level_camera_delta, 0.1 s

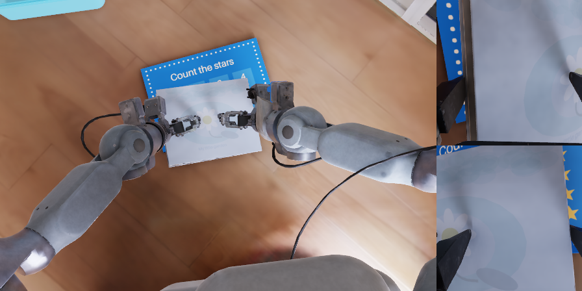R 43 1391 330, -41 86 30, 91 38 15, 94. L -86 1387 308, 32 87 37, 90 -40 16, 93. Camera 1438, 0 98 18, 100 0 0

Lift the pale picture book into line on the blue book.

R492495526501496502497 L504498525500496499498
